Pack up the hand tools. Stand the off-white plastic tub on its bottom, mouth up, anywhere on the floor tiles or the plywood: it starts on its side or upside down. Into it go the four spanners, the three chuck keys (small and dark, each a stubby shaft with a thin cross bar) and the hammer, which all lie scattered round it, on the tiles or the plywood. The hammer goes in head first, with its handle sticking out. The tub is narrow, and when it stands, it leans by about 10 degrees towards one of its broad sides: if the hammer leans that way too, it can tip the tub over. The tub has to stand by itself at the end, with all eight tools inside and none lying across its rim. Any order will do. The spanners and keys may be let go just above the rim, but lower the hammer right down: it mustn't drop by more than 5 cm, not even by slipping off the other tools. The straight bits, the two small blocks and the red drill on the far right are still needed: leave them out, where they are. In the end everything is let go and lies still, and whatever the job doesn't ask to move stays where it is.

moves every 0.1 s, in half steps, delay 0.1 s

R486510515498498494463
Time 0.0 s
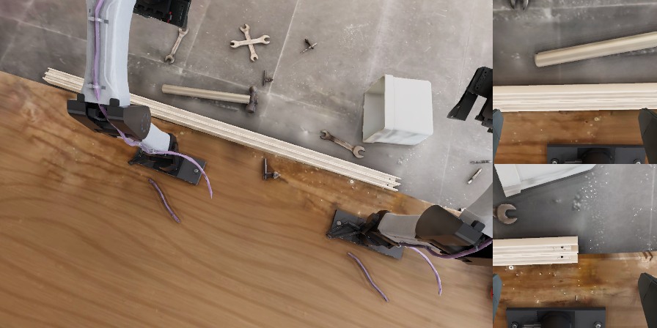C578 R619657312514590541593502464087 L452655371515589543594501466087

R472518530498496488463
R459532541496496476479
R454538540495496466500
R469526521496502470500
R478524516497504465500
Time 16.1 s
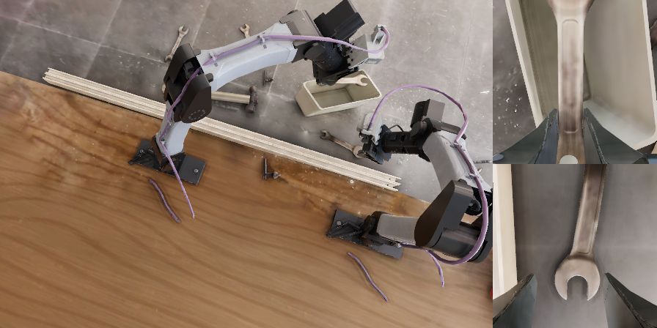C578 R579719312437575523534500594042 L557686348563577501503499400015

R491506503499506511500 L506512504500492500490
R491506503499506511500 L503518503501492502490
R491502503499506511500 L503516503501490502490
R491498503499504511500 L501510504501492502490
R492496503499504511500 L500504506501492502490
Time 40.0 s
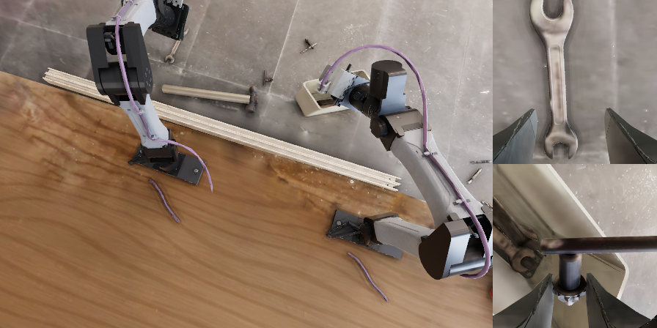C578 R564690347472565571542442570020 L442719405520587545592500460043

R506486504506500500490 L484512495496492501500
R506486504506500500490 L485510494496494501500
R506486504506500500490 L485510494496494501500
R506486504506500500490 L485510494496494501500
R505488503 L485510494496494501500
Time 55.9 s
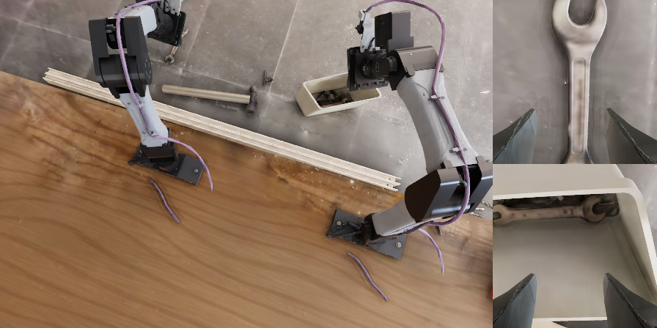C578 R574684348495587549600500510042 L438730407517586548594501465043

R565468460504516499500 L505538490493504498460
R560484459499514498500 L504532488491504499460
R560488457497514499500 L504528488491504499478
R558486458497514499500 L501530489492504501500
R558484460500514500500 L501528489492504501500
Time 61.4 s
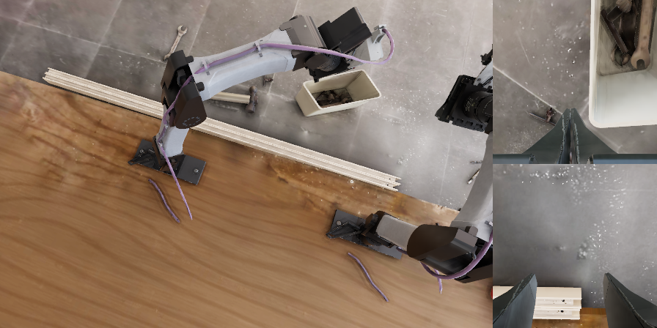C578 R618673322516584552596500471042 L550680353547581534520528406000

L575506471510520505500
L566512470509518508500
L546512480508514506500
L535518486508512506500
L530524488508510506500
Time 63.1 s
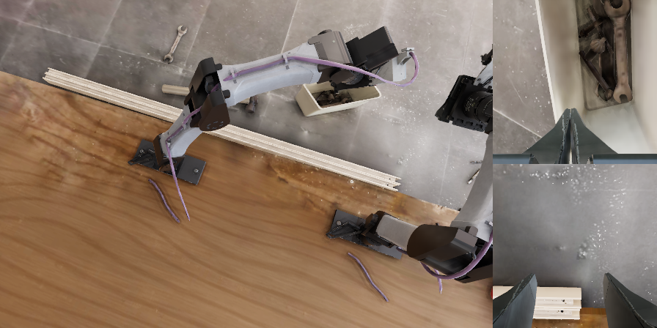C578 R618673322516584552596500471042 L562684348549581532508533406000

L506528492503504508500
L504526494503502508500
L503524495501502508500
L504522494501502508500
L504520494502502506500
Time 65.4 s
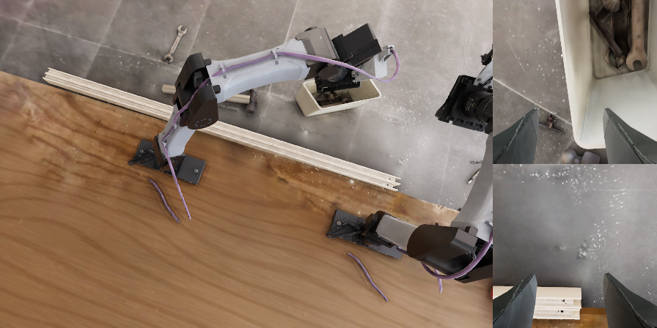C578 R618673322516584552596500471042 L548685354542584535514532406041

L417480536492478490500
L445484525493484492500
L445486525494484489500
L439488525494482487500
L420490531492480488500
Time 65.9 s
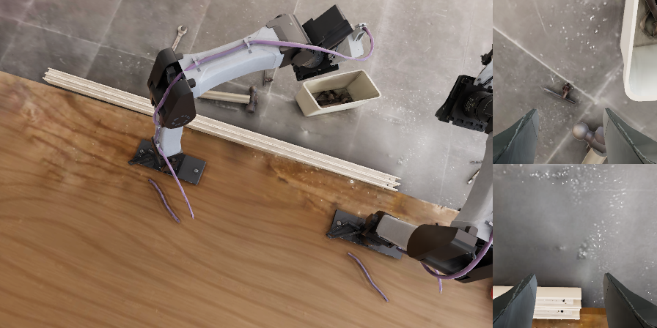C578 R618673322516584552596500471042 L534686361539584538526530408041

L444484523494484487500
L446486520494484489500
L442494521494484489500
L423500530492480488500
L446492522494484489500
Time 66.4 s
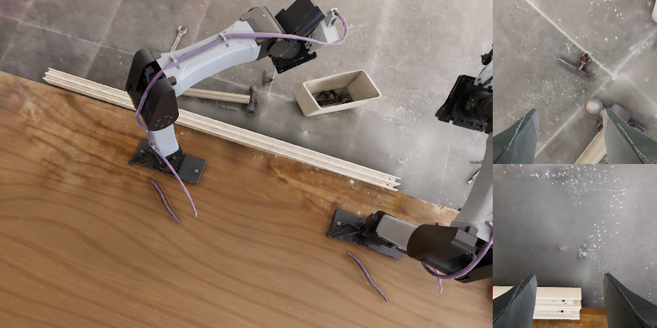C578 R618673322516584552596500471042 L519687368536584541539526412041

L447492520494486489500
L444498521494484487500
L425502529492480488500
L447496520494486489500
L451496518496488489500
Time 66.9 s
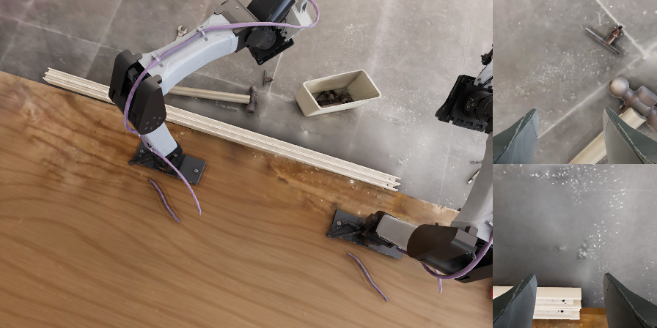C578 R618673322516584552596500471042 L507689374533585542549522416041

L446502520496486489500
L427506528494482489500
L449500519497488491500
L451500518497490491500
L446504520497490491500
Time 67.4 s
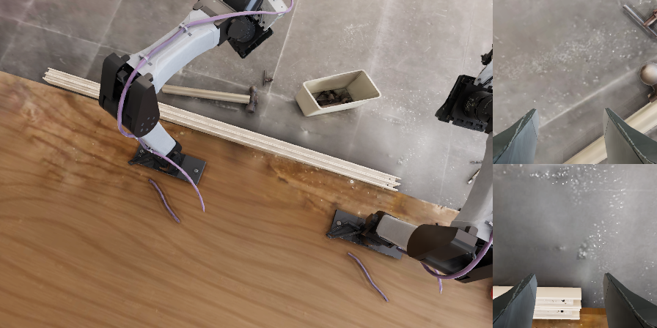C578 R618673322516584552596500471042 L496692379531585543559518421041

L427508528497486491500
L451502518499492492500
L453504518497492492500
L448506521497490491500
L430512530497486491500
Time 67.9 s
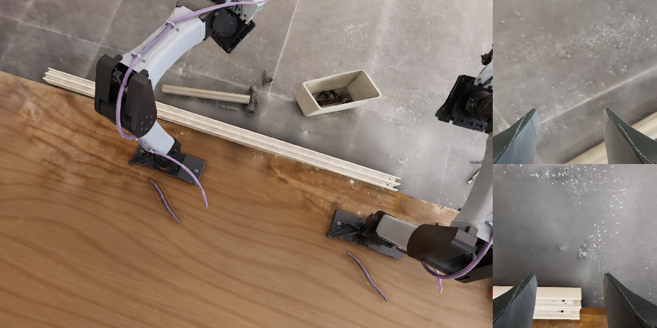C578 R618673322516584552596500471042 L483695385528585544568515428041

L453508518499492492500
L457510516497494492500
L450514521497492491500
L432520529497486491500
L453520518496492493500
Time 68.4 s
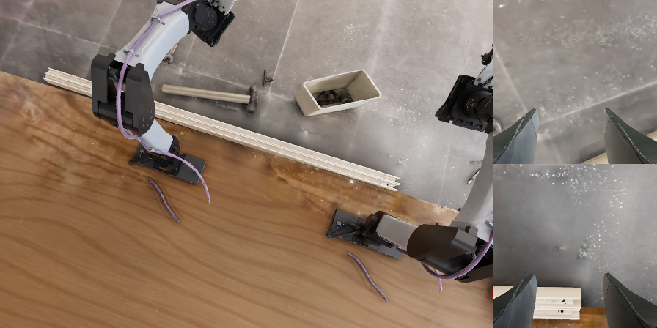C578 R618673322516584552596500471042 L470698391525585547577512437041

L457526516494492494500
L453534522492492494500
L434542528491486492500
L455534517494492494500
L457534516494492494500
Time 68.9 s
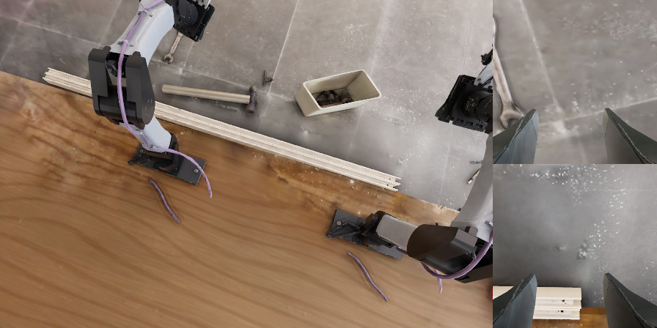C578 R618673322516584552596500471042 L458703396522586547584509446041

L454536520493490492500
L436546530491486492500
L438548529491486492500
L448542528496488493500
L461530528499490492500
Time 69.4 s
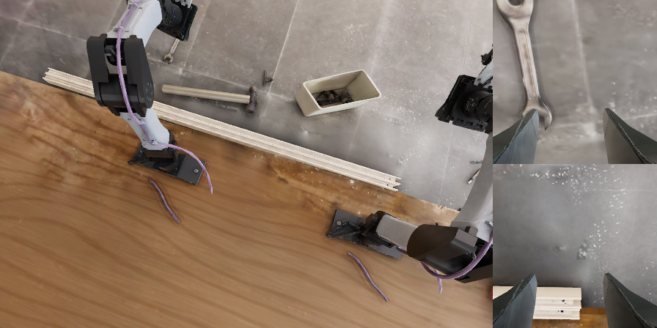C578 R618673322516584552596500471042 L446712401518588544589504455041

L468522525499492492500
L473520521499494492500
L485510518500498494500
L489504518503498495500
L494504519504498494500
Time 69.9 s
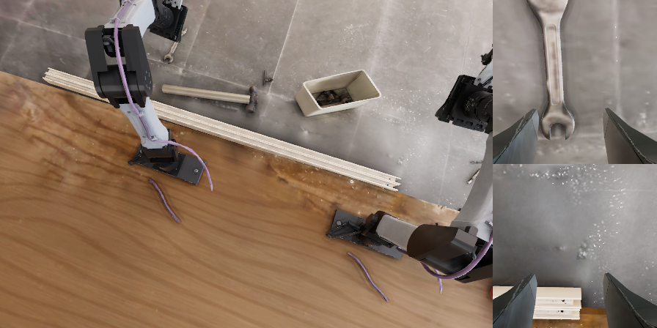C578 R618673322516584552596500471042 L440717403517588544592502460041

L492508520504498494500
L492512515502496493500
L493516511500496494500
L492516509498496494500
L494516506498496494500
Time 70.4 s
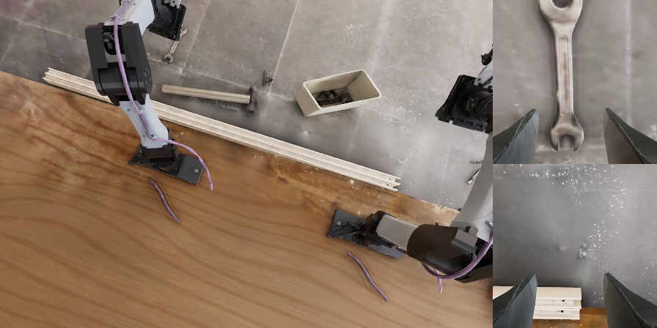C578 R618673322516584552596500471042 L439719405517588545592502461041

L496510506498496494500
L497504505500496494500
L499502504500496494500
L499502504500498494500
L499502504500498494500
L499502504500498494500
L499502504500498494500
L499502504500498494500
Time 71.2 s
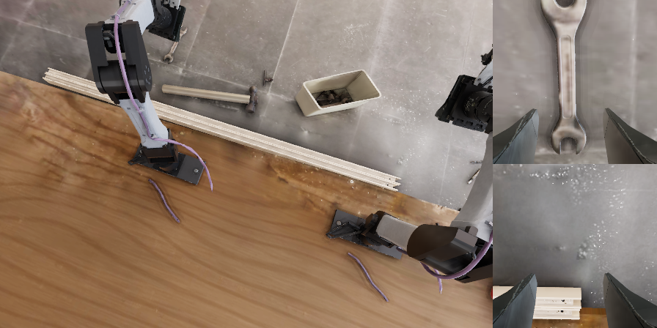C578 R618673322516584552596500471042 L438720405517588545592502462041

L499502504
L501500504
L501498504
L501496504
L501496504
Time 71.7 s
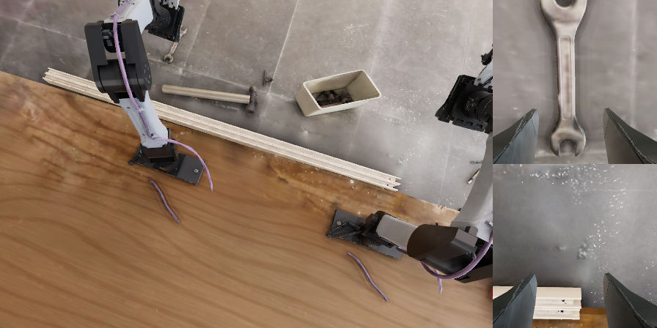C578 R618673322516584552596500471042 L438720405518588544593500462041

L501498504
L499516509489498504500
L496534514476500510500
L494546515475500513500
L492546515482500515500
L496534512491500511500
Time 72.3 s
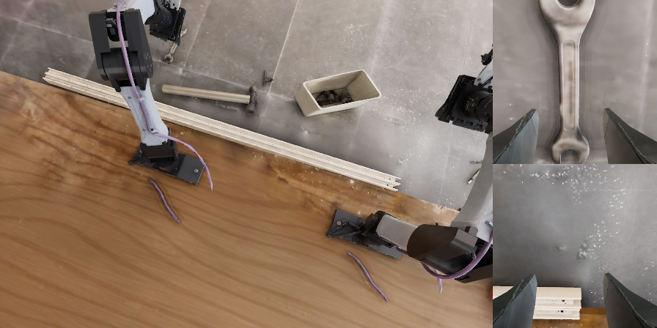C578 R618673322516584552596500471042 L437728405516594531593496464041

L499526511497500509500
L503522508501502508500
L503524509502502506500
L504526501500502506460
L506534492496502506460
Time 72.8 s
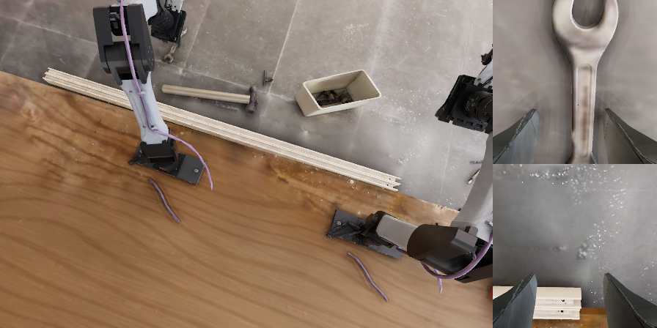C578 R618673322516584552596500471042 L436732409514593534593499464018

L508532485493502504479
L508530480491502503488
L508526480491502503488
L508522480491502503488
L521490474492506503490
L536458469492508503490
L566430459496516501490
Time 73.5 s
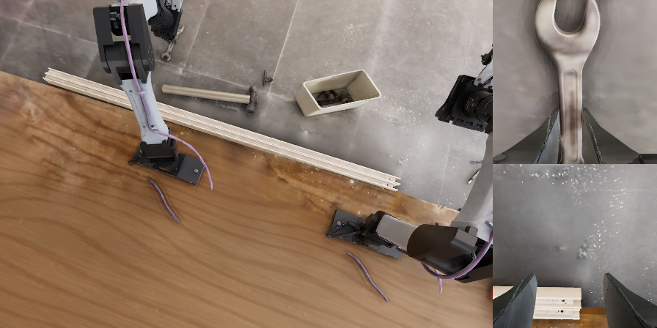C578 R618673322516584552596500471042 L437732406514594530593498463014

L591404462506522498490
L594400471514522497490
L587412469514520497490
L582436460509518495490
L558460464503512497490
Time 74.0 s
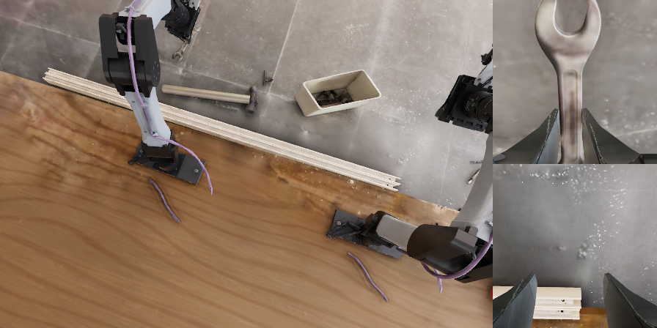C578 R618673322516584552596500471042 L455718400520593530586498449014

L557460462503512497490
L563454462505514496490
L578446455507516496490
L560452465507512496490
L558454464507512496490
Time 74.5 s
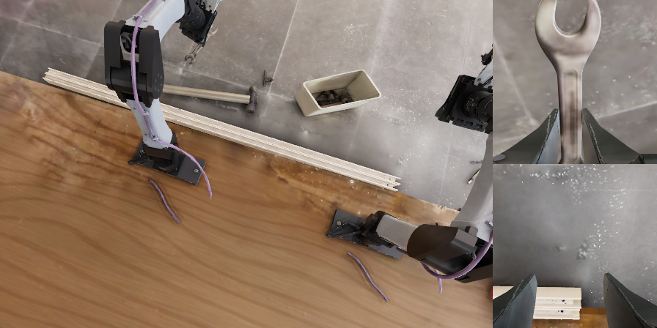C578 R618673322516584552596500471042 L466712395524593529581497442014

L560458459505512496490
L577452451505516496490
L557458462505512496490
L556456465507510496490
L560452465509512495490
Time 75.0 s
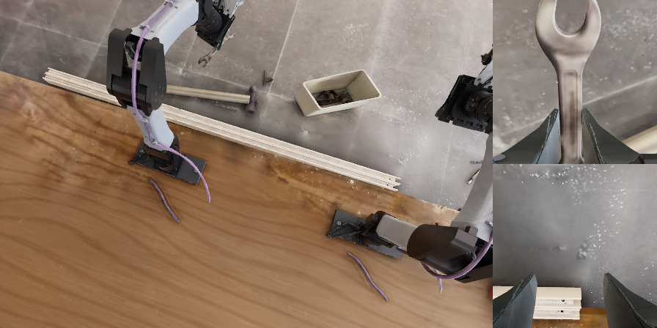C578 R618673322516584552596500471042 L477708389528592527576496435014

L575444458509516495490
L558448470509512495490
L558444477511510494490
L564438477513510494490
L580432469515514493490
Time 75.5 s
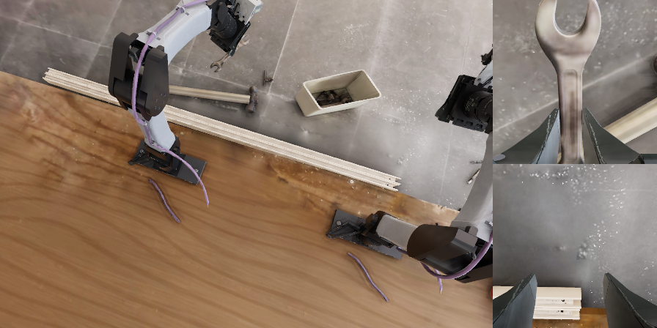C578 R618673322516584552596500471042 L490705381532592523569494428014

L560438478515510493490
L556438479515510493490
L559438476513510494490
L576434469515514493490
L558442477513510494490
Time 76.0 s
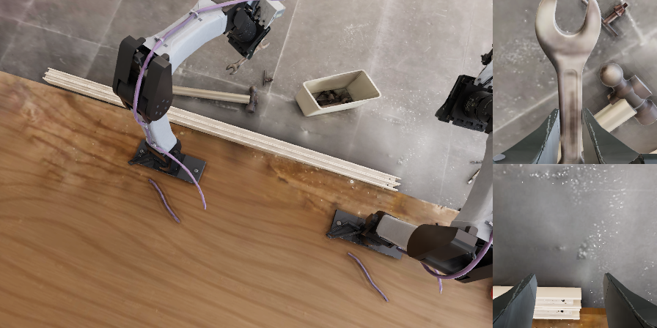C578 R618673322516584552596500471042 L504699375538590522561494421014

L556450477511510494490
L561452474511510494490
L578450468511514494490
L559464474508510497490
L555472475506508500490
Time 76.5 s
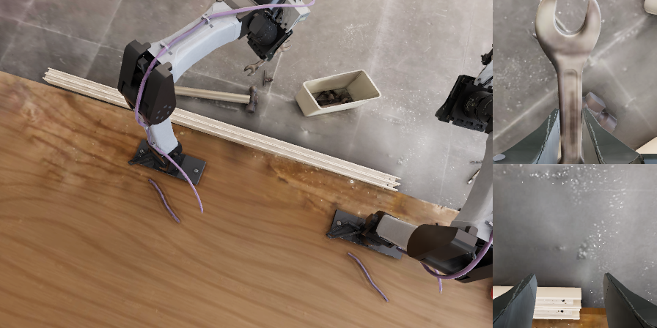C578 R618673322516584552596500471042 L517691369544587522553494415014

L561474474506510500490
L577466466509514497490
L559470474508510497490
L556472473508508497490
L561472474508508497490
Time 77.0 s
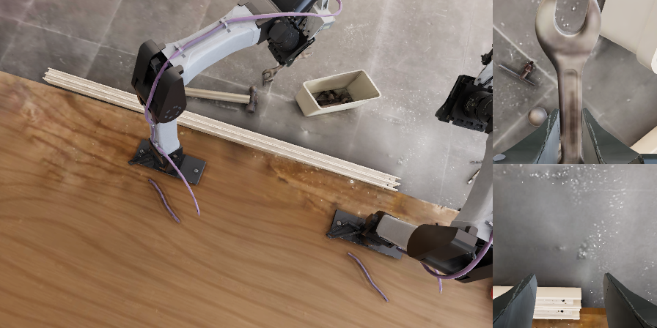C578 R618673322516584552596500471042 L530688363547586519545495411014

L577470464509512497490
L558476472508510497490
L556478473508510497490
L563478473508510497490
L578476463509514497490
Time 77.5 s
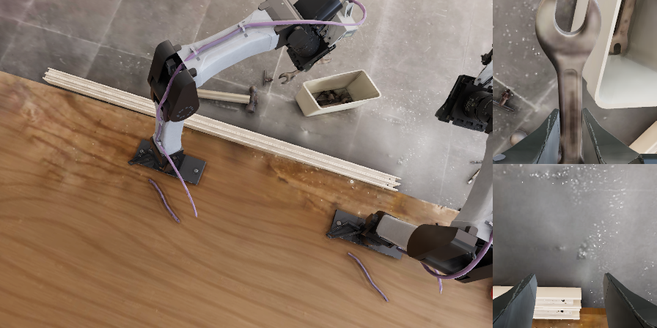C578 R618673322516584552596500471042 L542685358550585517538496408014

L559480468508510497490
L554486472508510497490
L551488477508508497490
L557490475508510497490
L549494471508510497490
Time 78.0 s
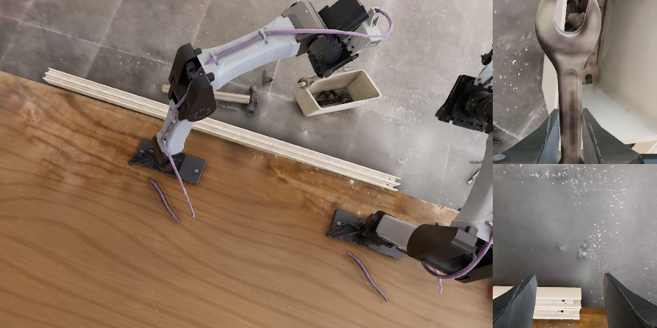C578 R618673322516584552596500471042 L554685352553584513529496404014

L541494476508508497490
L527488485508504497490
L524490490508502497490
L520494491508502497490
L520500491508504497490
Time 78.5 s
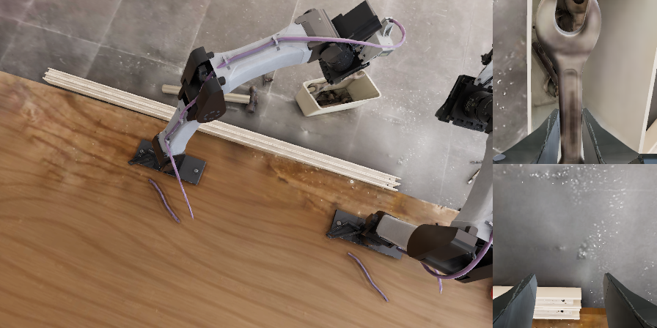C578 R618673322516584552596500471042 L559686349554583512526497403014

L520502491508504497490
L518504490506504498490
L517510488506506500490
L515510487504506501490
L509508489505504503490
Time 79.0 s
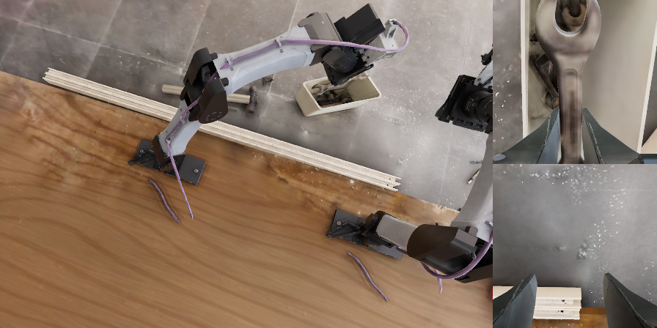C578 R618673322516584552596500471042 L562687348556582512525497403014

L505506490505504503490
L505502490505504503490
L505502490504504501490
L505500490504504501490
L503500491504504501490
L501502491505504503490
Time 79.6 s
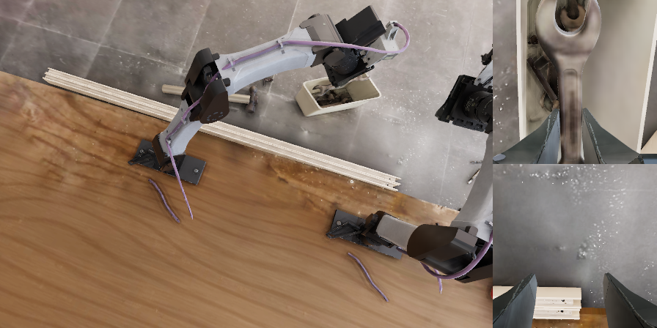C578 R618673322516584552596500471042 L562688348556582512524497403014

L501502491505504503490
L501502491505504503490
L501502491505504503490
L501502491505504503490
L502502493505502503490
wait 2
L499500503
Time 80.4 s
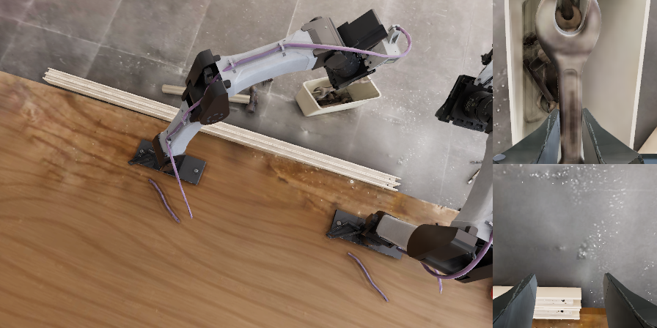C578 R618673322516584552596500471042 L563688347556582512523498403014

L499500503
hold
hold
hold
L500500500502502499530
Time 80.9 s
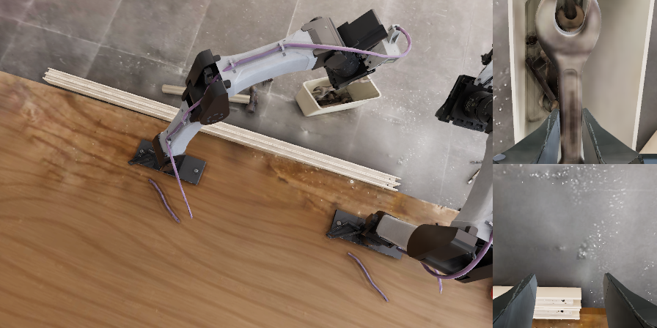C578 R618673322516584552596500471042 L563688347555582513523499403016

L500498500502502499530
L500498500500500500523
hold
hold
hold
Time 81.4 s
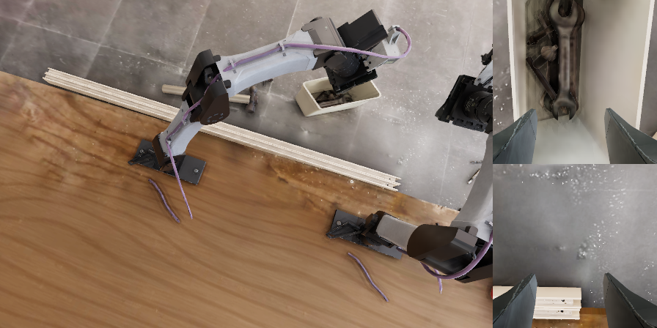C578 R618673322516584552596500471042 L563688347555582513523500403043

hold
hold
L490472508500502500500
L479448513
L463438529501508497500
L450442540501510496500
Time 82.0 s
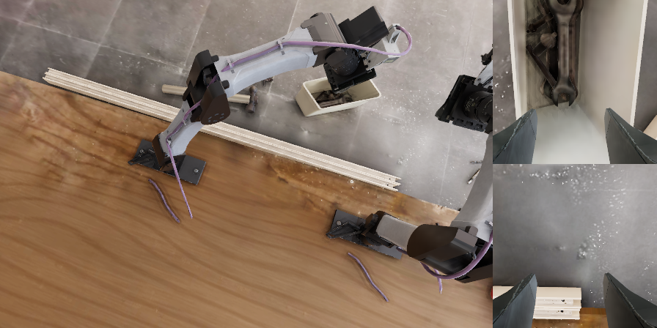C578 R618673322516584552596500471042 L559683348552585511521500402043

L432450550501512497500
L449446538502510493500
L444448529503512489500
L435458528501514489500
L419472535499514492500
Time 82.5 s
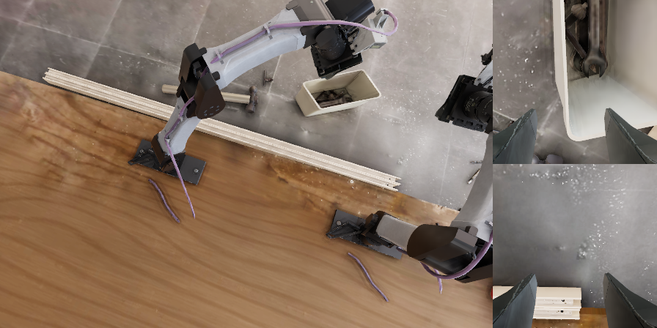C578 R618673322516584552596500471042 L549681355550586509517501401043

L438478529499512492500
L442496523500514494500
L442510521500516494500
L428520526498516494500
L442506521500512494500
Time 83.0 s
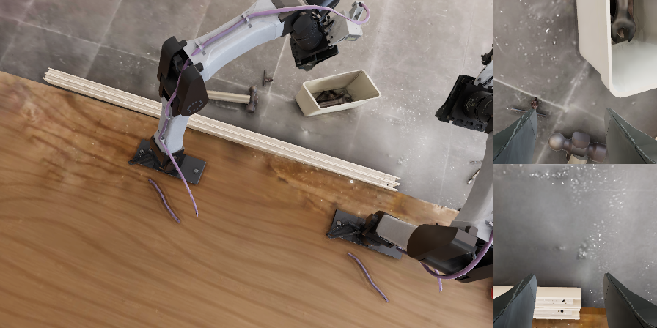C578 R618673322516584552596500471042 L536686363549587506512500401043

L449510517500512494500
L453520516501514491500
L443536519500514494500
L452524514500512494500
L459528509500514494500
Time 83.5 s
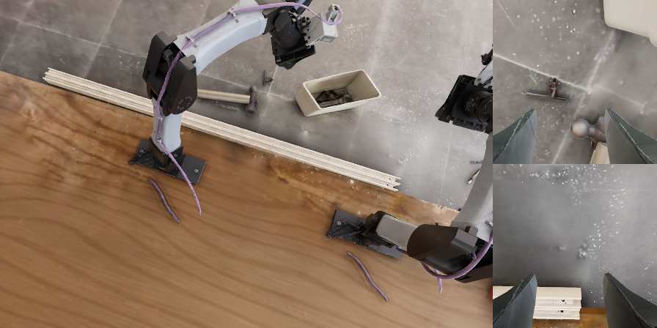C578 R618673322516584552596500471042 L526696368548588503507500400043

L463532510501514491500
L456546513500514494500
L463530508498512494500
L470532504498512494500
L478538503499512492500
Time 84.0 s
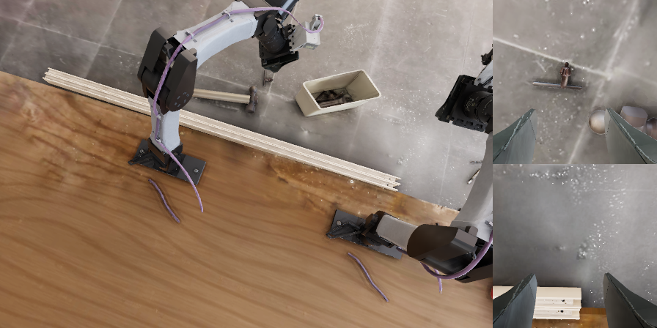C578 R618673322516584552596500471042 L520705371547588501501500400043

L475548500498510494500
L475544500497510497500
L479538501497508497500
L485528499494506496500
L487530494492504496500
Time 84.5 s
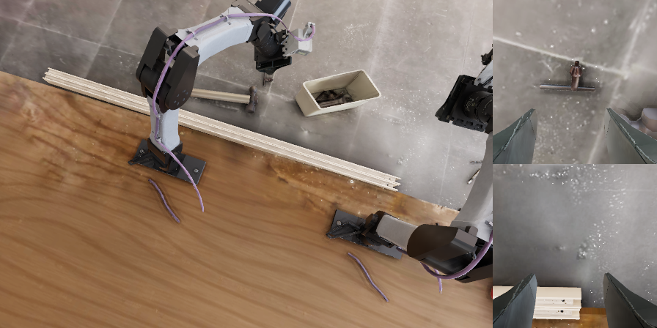C578 R618673322516584552596500471042 L517712373548588500496502400043

L489532493492504496500
L489532493493504498500
L487532492491504499500
L487530494493504498500
L487530494493502498500
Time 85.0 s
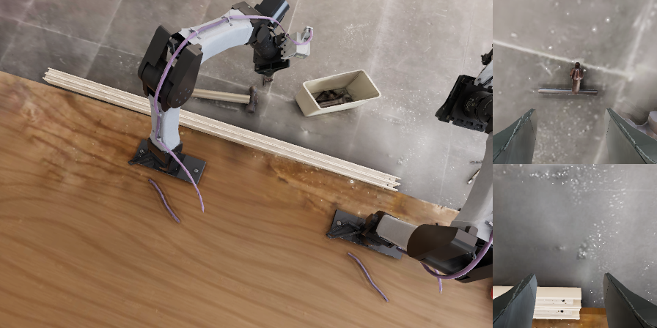C578 R618673322516584552596500471042 L517716373548588499494502400043

L487530494493502498500
L487524494493502498500
L487520494492500496500
L489514493492500496500
L489512491492500496500
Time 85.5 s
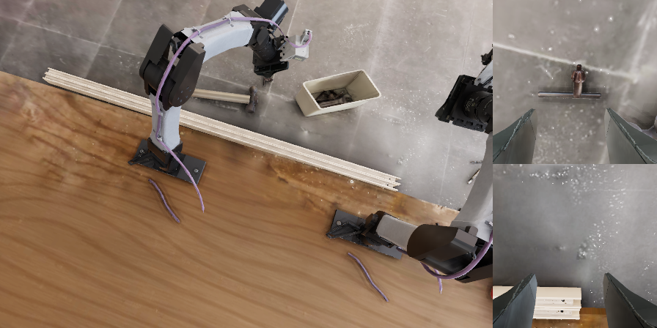C578 R618673322516584552596500471042 L517718373547588499493502400043

L491512490492500496500
L491512490492500496500
L491512490492500496500
L491510492492500496500
L491510492492500496500
L492508494495500497500
L494508494
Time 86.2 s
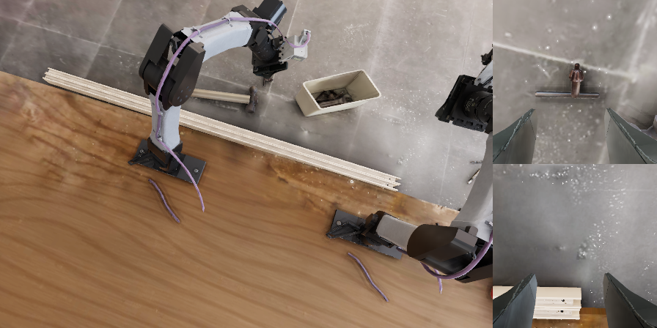C578 R618673322516584552596500471042 L516719373548588498493501400043

L494506494
L494504496
L494506496
L494504496
L494506496
L494506496
L494506496
L494506496
L494504496
L496502495
L499500498
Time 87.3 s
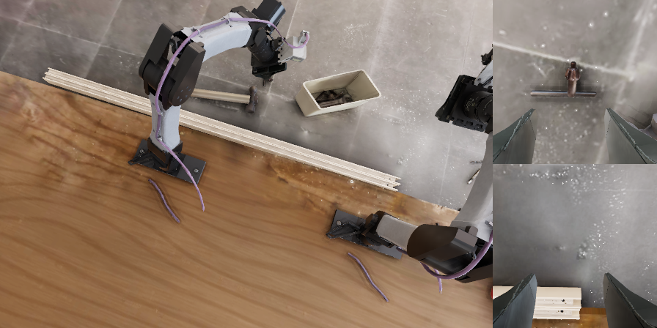C578 R618673322516584552596500471042 L515720373548588497493500400043

hold
hold
L504520499499506498500
L511540501499512498500
L508554497496512501500
L502556493497510503500
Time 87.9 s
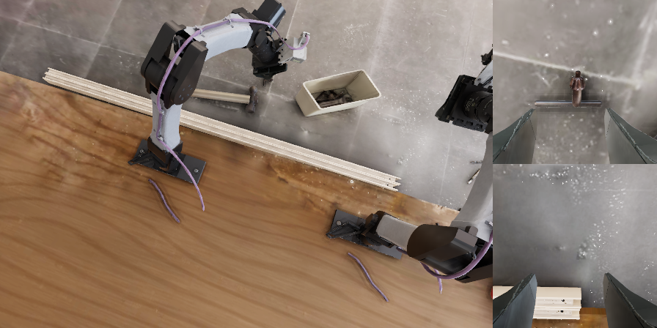C578 R618673322516584552596500471042 L517724373549587495490500401043

L502544493498508501500
L503536495
L503534495
L500534494
L497530492498500501460
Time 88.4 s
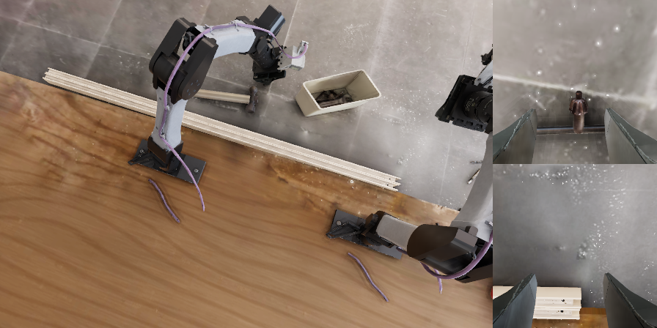C578 R618673322516584552596500471042 L518731374550586494487501401033

L497534491497500503460
L491532490496500508479
L486530490497500509490
L487528492497500509490
L486524490497500509490
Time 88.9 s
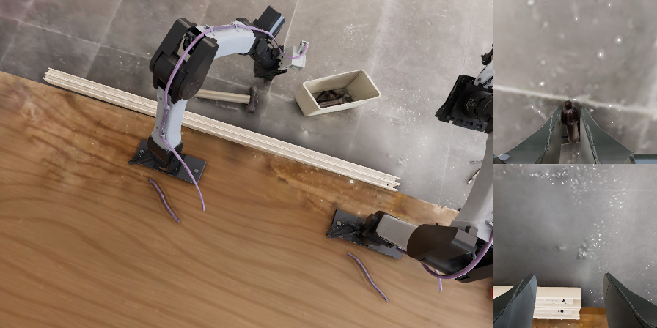C578 R618673322516584552596500471042 L519731374552585494486501401012

L489488491496496508490
L491454492498492507490
L504410492501482502490
L520366504506474494490
L544328513514464485490
L545358515516472484490
